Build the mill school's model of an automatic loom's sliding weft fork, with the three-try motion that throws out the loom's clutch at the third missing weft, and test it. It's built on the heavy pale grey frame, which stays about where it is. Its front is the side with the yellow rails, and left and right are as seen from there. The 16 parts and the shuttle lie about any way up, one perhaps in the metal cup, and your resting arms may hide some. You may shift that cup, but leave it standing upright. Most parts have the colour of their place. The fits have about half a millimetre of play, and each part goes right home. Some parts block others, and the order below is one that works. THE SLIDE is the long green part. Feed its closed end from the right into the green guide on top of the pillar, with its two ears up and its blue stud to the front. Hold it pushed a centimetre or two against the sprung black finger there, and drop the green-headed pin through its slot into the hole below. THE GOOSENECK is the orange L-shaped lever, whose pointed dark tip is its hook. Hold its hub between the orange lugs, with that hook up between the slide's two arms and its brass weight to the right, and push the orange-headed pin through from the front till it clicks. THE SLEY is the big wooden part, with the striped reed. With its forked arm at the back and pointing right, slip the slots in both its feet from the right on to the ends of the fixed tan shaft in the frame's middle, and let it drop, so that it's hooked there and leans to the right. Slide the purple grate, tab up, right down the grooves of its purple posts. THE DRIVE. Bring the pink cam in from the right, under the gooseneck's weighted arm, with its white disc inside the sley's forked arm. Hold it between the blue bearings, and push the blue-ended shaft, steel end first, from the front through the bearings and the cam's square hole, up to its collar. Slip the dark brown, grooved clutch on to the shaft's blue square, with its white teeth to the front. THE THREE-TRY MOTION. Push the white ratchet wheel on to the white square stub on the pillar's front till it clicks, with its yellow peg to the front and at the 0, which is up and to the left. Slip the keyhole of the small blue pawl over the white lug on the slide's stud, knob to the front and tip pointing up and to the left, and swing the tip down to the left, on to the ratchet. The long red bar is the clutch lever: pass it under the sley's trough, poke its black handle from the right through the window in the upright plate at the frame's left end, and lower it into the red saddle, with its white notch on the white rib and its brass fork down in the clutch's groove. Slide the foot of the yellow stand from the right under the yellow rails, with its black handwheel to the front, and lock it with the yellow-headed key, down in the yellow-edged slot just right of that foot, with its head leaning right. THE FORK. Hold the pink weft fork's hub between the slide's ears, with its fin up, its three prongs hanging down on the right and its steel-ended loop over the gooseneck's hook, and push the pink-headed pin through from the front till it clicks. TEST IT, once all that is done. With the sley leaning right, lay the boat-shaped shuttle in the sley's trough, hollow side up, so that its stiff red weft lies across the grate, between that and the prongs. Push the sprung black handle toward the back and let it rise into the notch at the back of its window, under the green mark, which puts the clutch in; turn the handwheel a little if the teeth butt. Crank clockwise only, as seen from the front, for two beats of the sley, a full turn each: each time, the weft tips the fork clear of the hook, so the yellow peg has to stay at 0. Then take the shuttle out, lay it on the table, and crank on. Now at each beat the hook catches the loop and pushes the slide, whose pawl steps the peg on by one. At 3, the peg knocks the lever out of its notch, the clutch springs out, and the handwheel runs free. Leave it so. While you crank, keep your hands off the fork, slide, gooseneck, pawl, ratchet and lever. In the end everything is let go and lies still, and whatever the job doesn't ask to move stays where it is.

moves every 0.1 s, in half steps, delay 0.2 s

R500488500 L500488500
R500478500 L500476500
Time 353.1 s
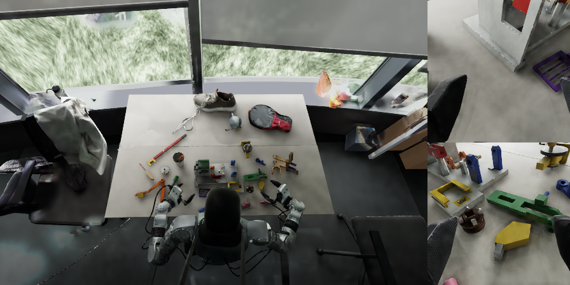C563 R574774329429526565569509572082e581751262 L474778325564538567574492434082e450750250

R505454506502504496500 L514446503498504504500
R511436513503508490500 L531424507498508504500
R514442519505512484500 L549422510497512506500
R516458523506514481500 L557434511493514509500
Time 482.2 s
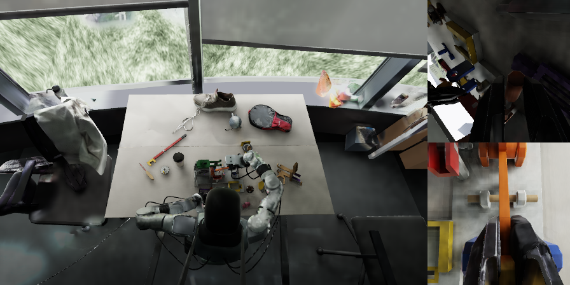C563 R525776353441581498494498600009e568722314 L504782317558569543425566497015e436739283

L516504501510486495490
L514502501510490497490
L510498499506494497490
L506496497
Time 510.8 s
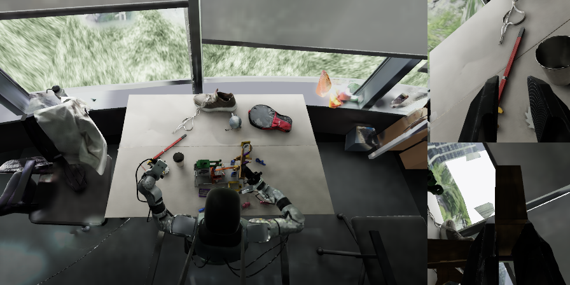C563 R535740342425466557538408495011e589735283 L443750354523543587577547457024e451758282

R453550494498478474491
R472534497499488484491
R482532496497494494491
R488530499
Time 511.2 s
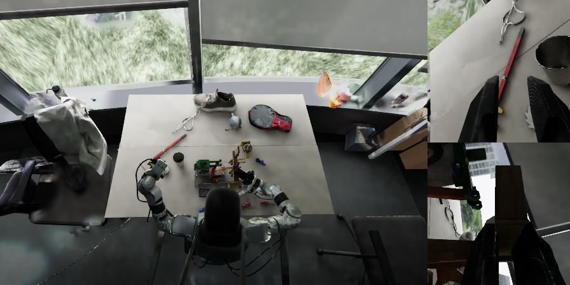C563 R528747341415480548523403499011e588736287 L443750354523543587577547457024e451758282

R488532501
R492520501
R492516501
R492516501
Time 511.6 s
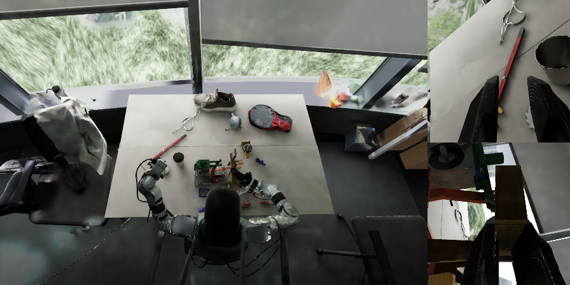C563 R526753341413482547520402500011e586739288 L443750354523543587577547457024e451758282

R492518501
R492516499
R492516499
R492516499
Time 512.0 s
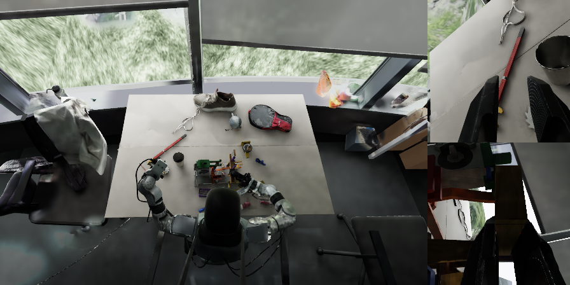C563 R525756341413482547520402500011e584741289 L443750354523543587577547457024e451758282

R492512499
R494506499
R494502499
R494500499
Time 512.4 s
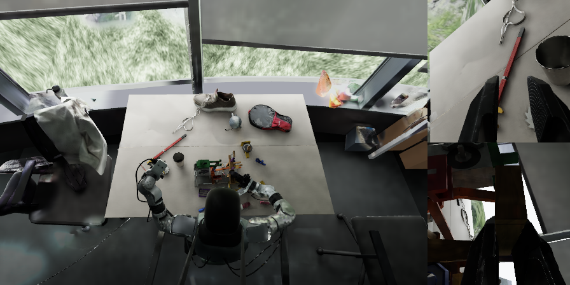C563 R525758341413482547520402500011e584742289 L443750354523543587577547457024e451758282

R494500499
R494498499
R494498499
R496498500
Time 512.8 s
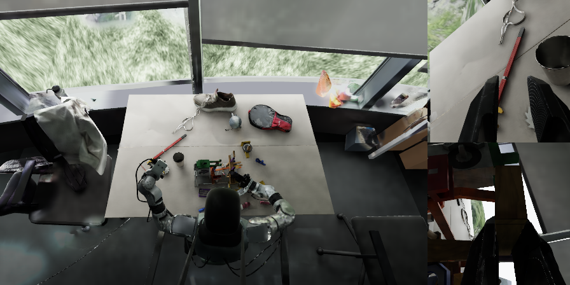C563 R525759341413482546520402500011e583742289 L443750354523543587577547457024e451758282

R496498500
hold
hold
hold
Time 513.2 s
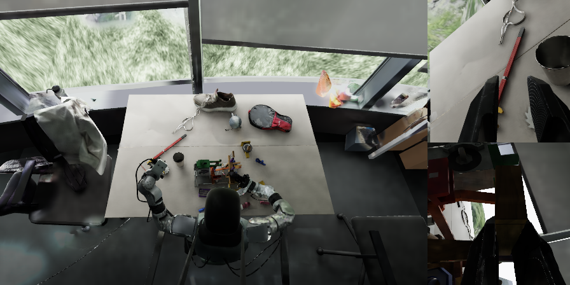C563 R524759341413481547521402501011e583742289 L443750354523543587577547457024e451758282

hold
R496496502
R494496505
R493494507
R493490507
R492492505
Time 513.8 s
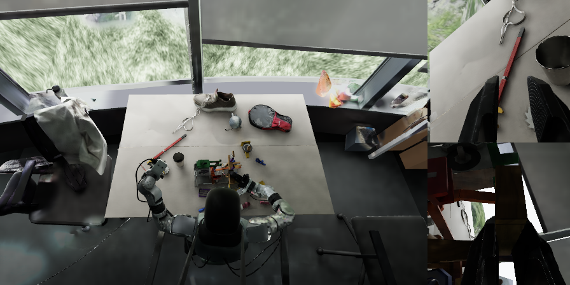C563 R524758341414481547522402501011e583742289 L443750354523543587577547457024e451758282

R492492503
R492494503
R492494501
R490494501
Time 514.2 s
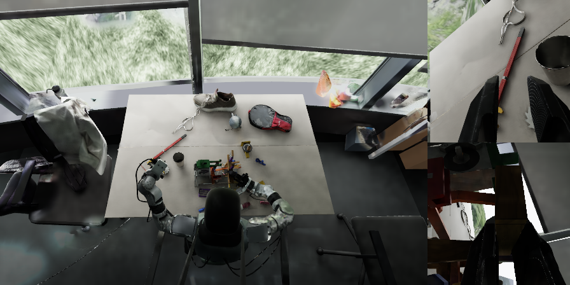C563 R523758342414482547522402501011e583742290 L443750354523543587577547457024e451758282

R490492501
R490492499
R492492499
R490492501
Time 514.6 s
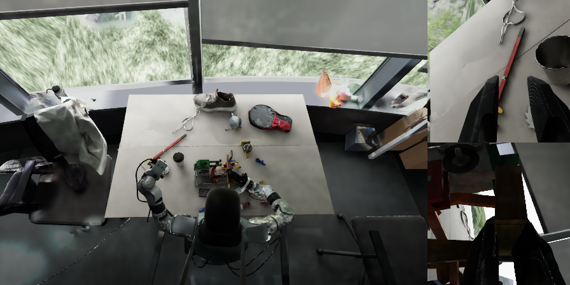C563 R522758342414482547521402501011e582743290 L443750354523543587577547457024e451758282

R492494501
R490494501
R490494499
R488494499
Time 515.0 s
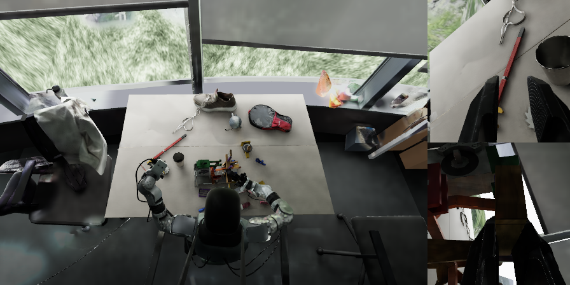C563 R521757342414482547521402501011e582743290 L443750354523543587577547457024e451758282

R500500500500500500491
hold
R500498498
R500498498
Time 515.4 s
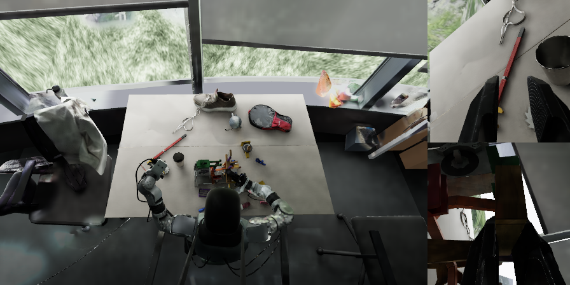C563 R521757342414482548521402501011e582743290 L443750354523543587577547457024e451758282

hold
R502500498
R504500498502498500491
R508500497
R510500495502496500491
R506500497
